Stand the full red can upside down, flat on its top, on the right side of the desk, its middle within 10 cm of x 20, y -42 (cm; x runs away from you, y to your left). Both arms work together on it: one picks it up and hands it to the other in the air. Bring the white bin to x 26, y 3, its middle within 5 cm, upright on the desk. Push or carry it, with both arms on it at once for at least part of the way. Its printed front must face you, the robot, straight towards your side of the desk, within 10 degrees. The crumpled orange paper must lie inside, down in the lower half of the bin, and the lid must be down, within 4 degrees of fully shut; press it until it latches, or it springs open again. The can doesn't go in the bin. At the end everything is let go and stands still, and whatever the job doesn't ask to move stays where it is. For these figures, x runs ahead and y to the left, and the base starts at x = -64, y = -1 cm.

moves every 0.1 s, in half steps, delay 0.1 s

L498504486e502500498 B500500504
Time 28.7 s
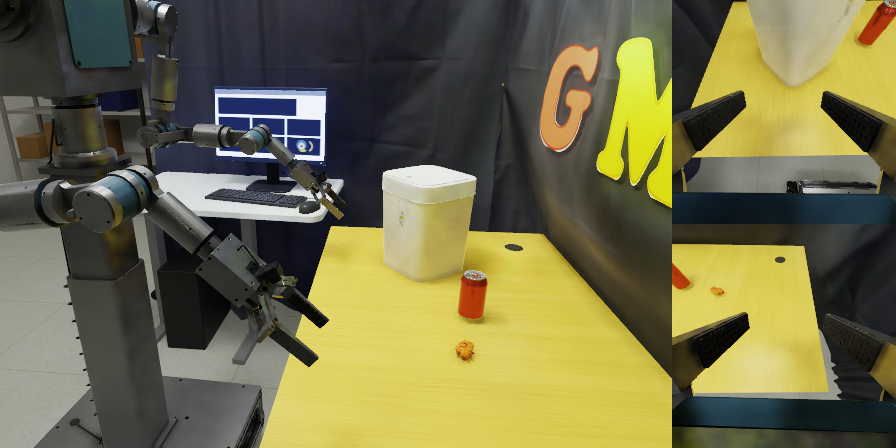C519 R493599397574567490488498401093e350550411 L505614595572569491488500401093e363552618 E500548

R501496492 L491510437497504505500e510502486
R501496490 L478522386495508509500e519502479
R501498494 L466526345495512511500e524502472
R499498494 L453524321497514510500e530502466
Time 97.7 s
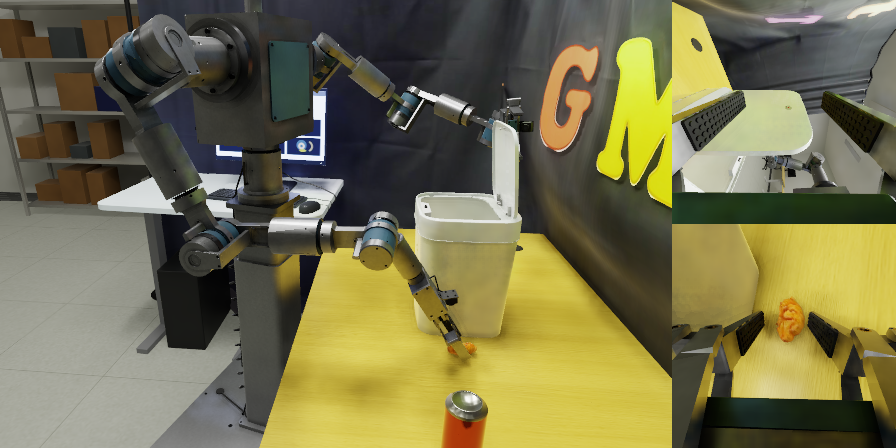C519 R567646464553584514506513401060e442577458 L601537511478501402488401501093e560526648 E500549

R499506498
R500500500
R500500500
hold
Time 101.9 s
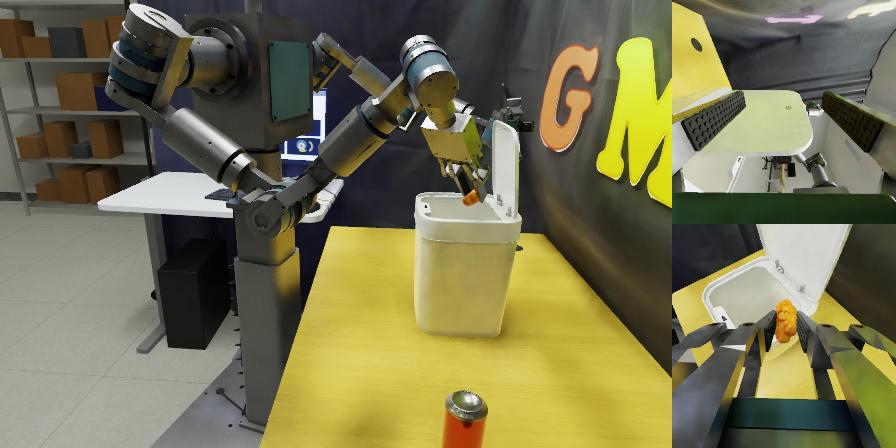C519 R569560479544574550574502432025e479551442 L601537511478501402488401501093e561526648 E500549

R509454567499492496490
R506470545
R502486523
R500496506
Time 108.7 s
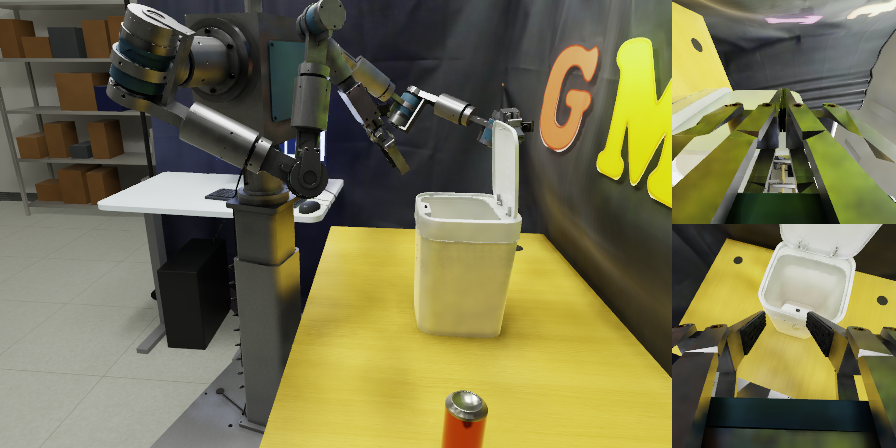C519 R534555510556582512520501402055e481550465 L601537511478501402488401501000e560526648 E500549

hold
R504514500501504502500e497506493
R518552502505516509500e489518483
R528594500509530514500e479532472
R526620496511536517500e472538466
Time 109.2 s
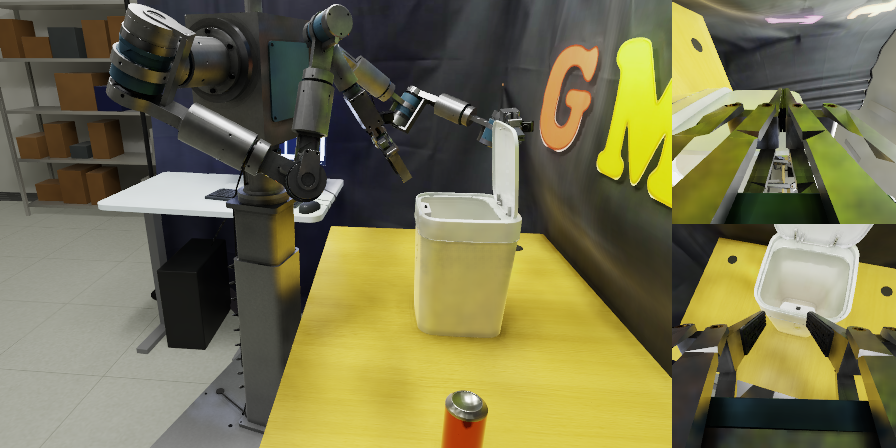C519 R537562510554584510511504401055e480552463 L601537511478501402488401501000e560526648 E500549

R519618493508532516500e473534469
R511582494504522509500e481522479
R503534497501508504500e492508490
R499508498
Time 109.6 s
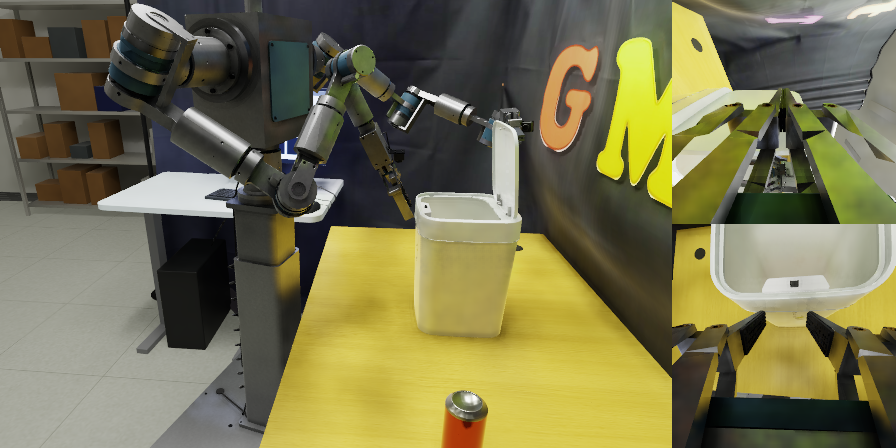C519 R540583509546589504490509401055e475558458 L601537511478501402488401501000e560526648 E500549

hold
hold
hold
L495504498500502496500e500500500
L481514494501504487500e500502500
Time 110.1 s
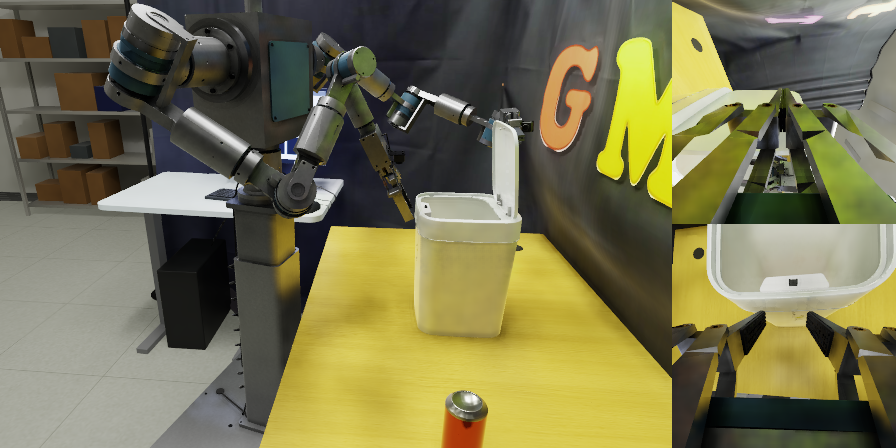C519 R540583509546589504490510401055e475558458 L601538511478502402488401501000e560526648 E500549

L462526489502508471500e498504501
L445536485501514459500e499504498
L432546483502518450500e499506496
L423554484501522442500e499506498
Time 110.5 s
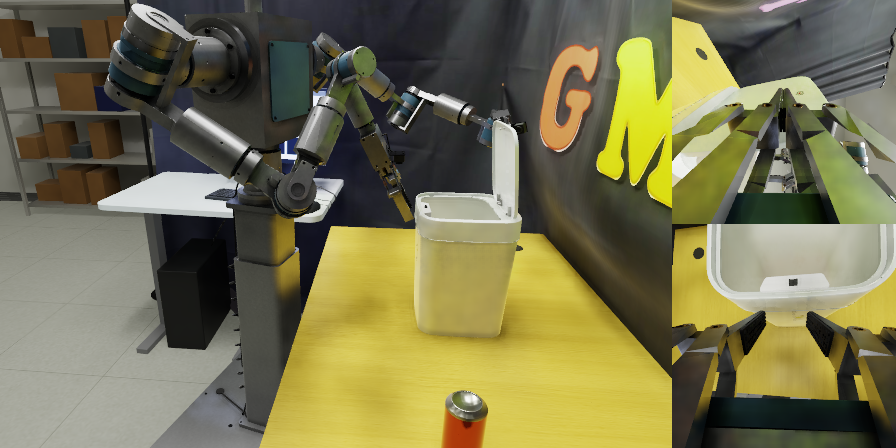C519 R540583509546589504490510401055e475558458 L593543509473509404463407502000e560527648 E500549

L416560487499526434500e499506496
L415564490495528431500e497508499
L419564495493530430500e497508497
L424562497491532431500e499508496
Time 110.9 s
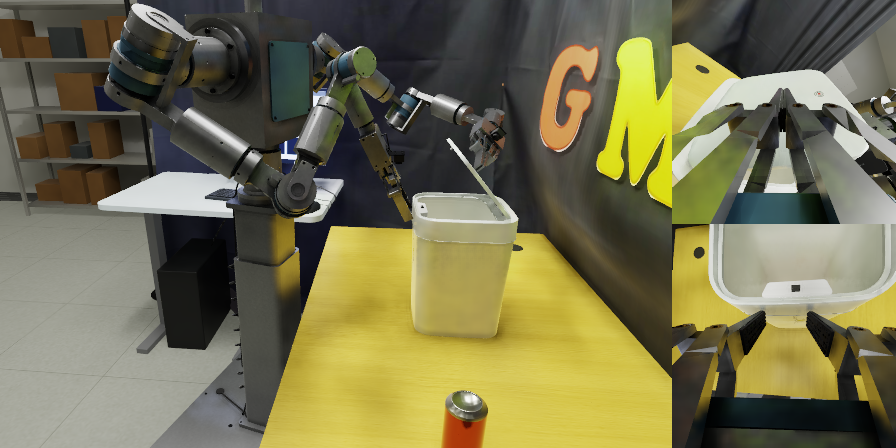C519 R540583509546589504490510401056e475558458 L576555506463523410424437515000e560528648 E500549

L431558498490532435500e499506496
L439550502491530442500e499506496
L448544503491528448500e499506498
L460536502492524456500e499506496
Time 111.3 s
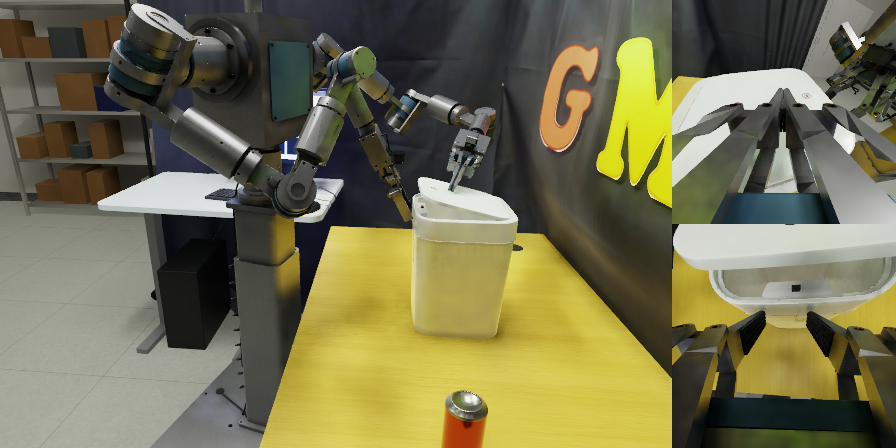C519 R540583509546589504490510401056e475558458 L562566506457537417410480538000e560529647 E500549

L471526502494518468500e499504498
L484516502495510482500e500502500
L494508500498504494500e500502500
hold
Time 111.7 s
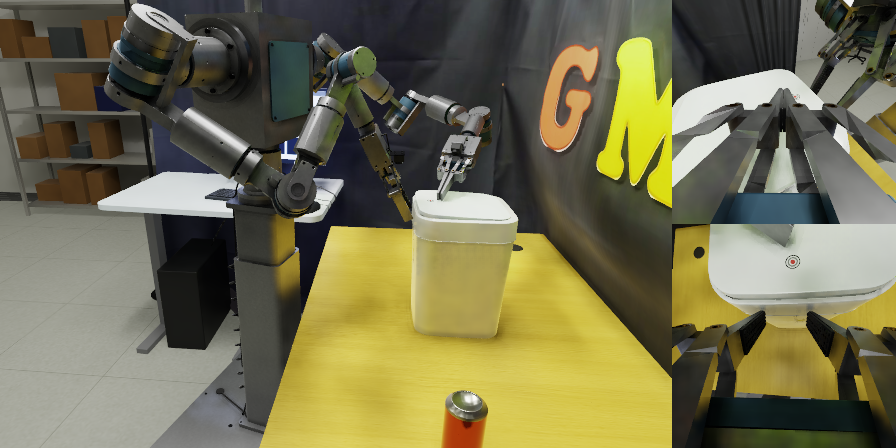C519 R540583509546589504490510401056e475558458 L557571506456542420412500548000e560530647 E500549

hold
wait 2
L498504501
L498506501
L500506500
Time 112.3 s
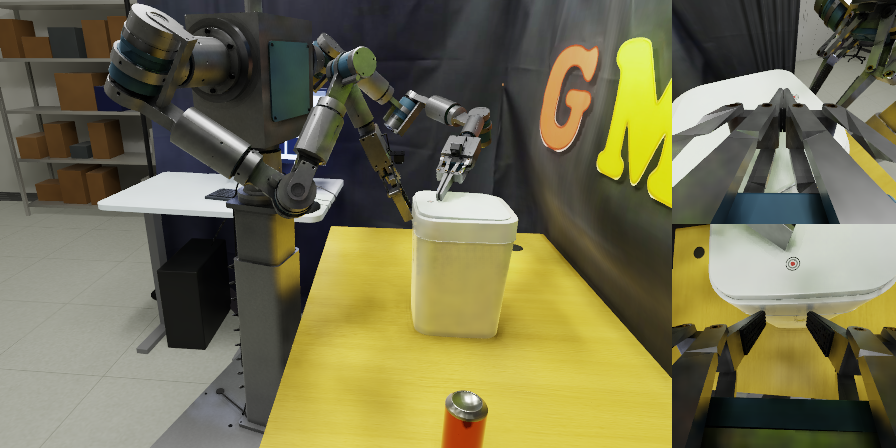C519 R540583509546589504490510401056e475558458 L557571506456542421412500548000e559530646 E500549

L500506500e486532492
L500506500e484538491
L498510501
L500508500
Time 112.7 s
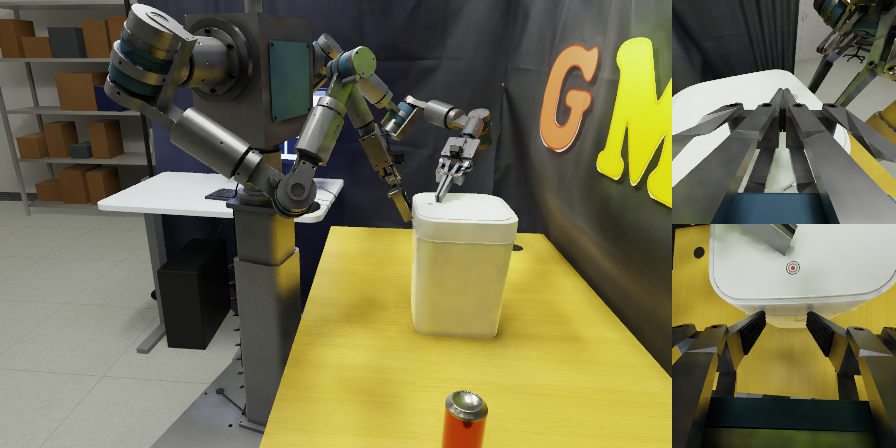C519 R540583509546589504490510401056e475558458 L556572506456542421413500549000e557535645 E500549

L500508500
L500508500e492520495
L500500500
hold
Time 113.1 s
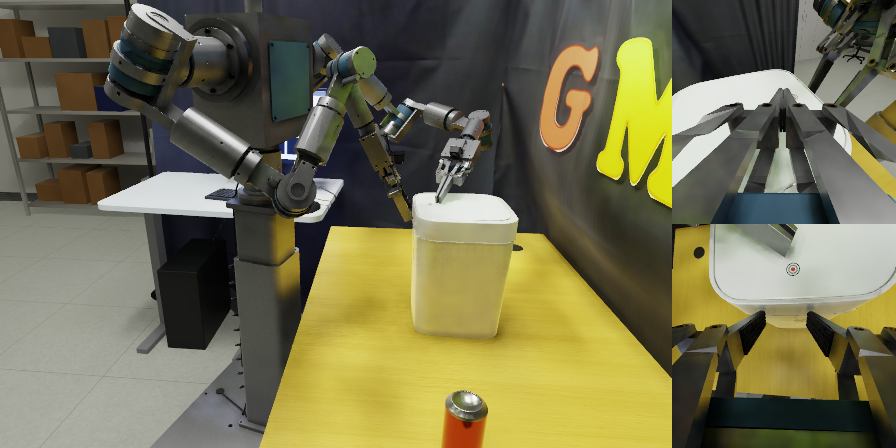C519 R540583509546589504490510401056e475558458 L556573506456541421413500549000e556537645 E500549

hold
hold
hold
R491486493 L501482513500500500540
R479470484 L502464523500500500540
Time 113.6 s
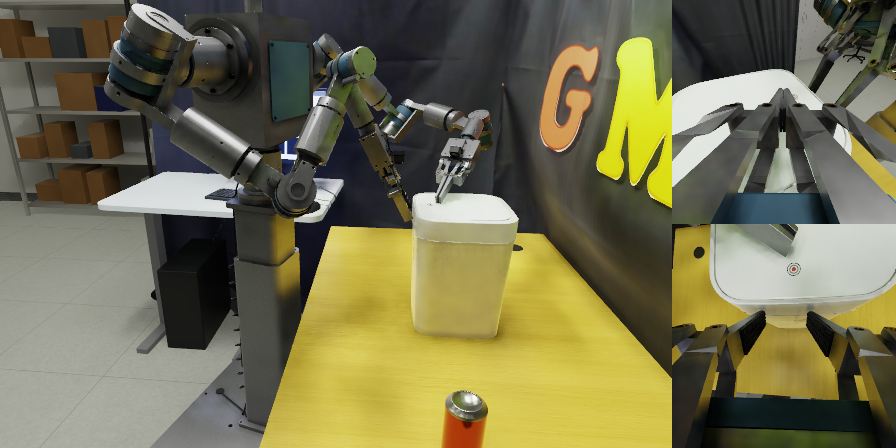C519 R540583509546589504490510401056e475558458 L556572507455542421413500549004e556536645 E500549

R461452472 L506442538500500500540
R450438464 L506422549500500500538
R458446469 L507432540500500500525
R470460477 L505452530500500500512
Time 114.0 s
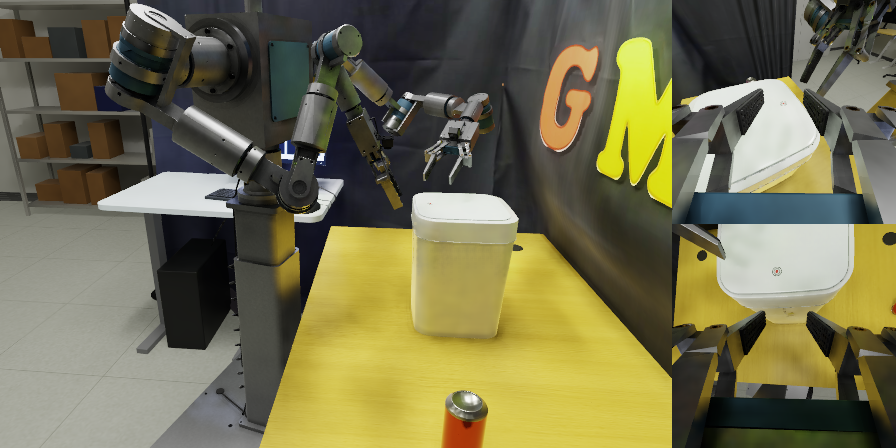C519 R532572502546589504490510401056e478555457 L556561515455543421413499549058e557531652 E500549

R485482489 L504476516
R497496497 L501492504
hold
hold
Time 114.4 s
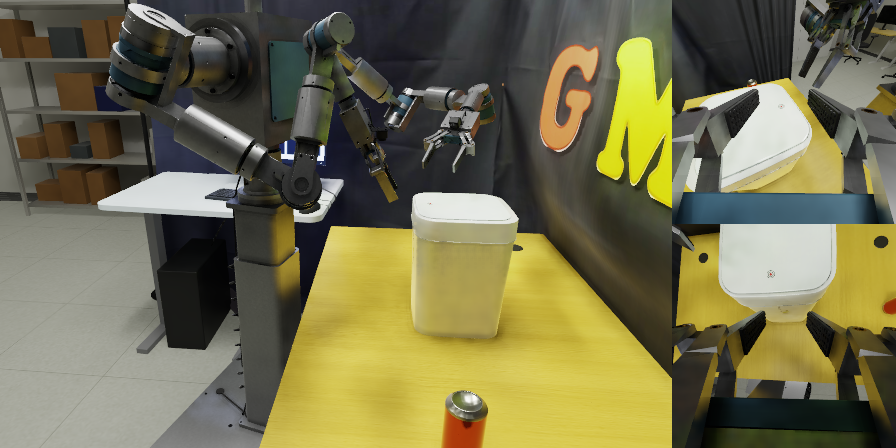C519 R529568500547588504489510401056e479553457 L557556517455543422413499549065e558529654 E500549

hold
hold
hold
hold
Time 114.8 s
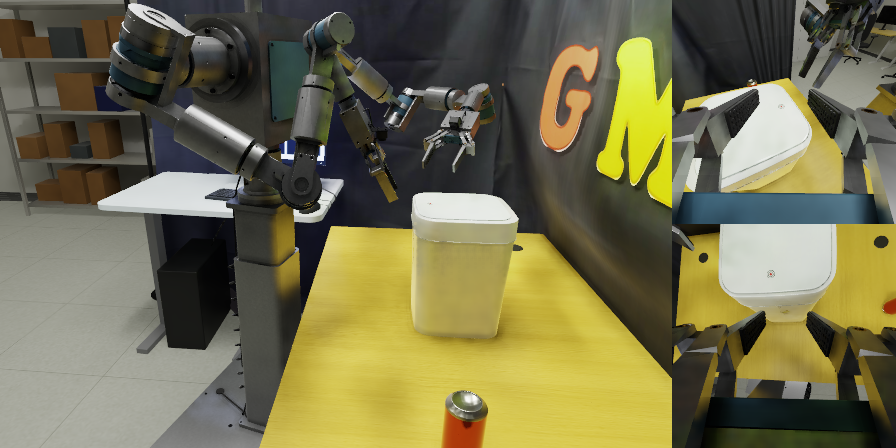C519 R529568500547588504489510401056e479553457 L557556517455543422413499549065e558529654 E500549

hold
hold
hold
hold
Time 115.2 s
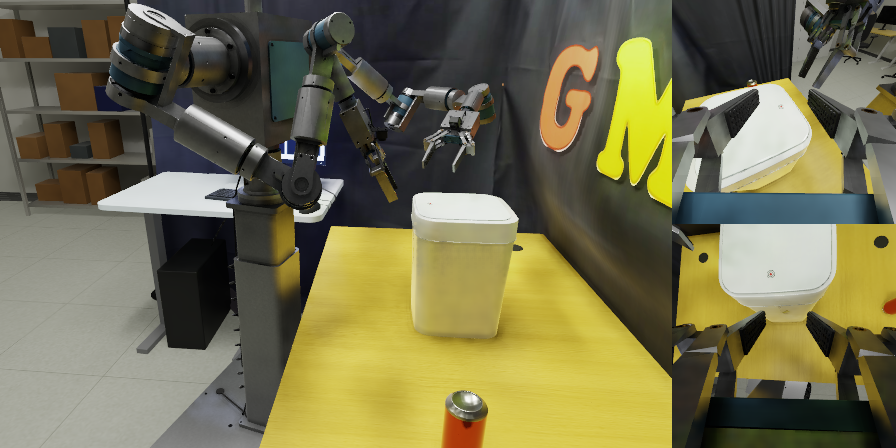C519 R529568500547588504489510401056e479553457 L557556517455543421413499549065e558529654 E500549

hold
hold
hold
hold
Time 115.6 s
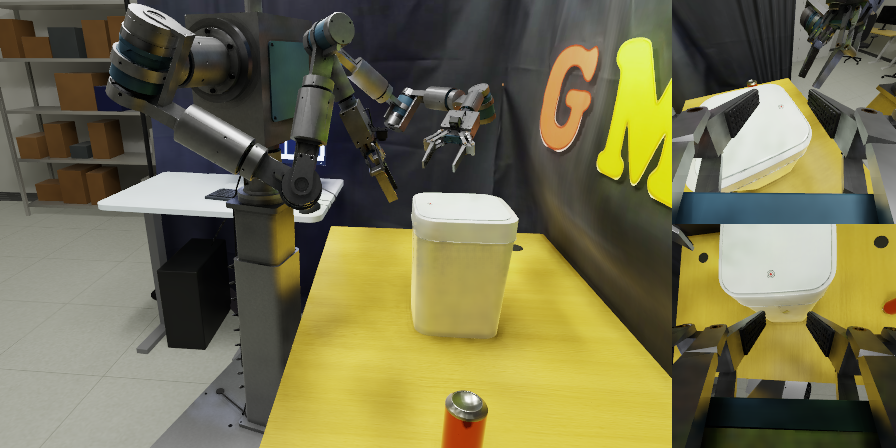C519 R529568500547588504489510401056e479553457 L557556517455543421413499549065e558529654 E500549

done
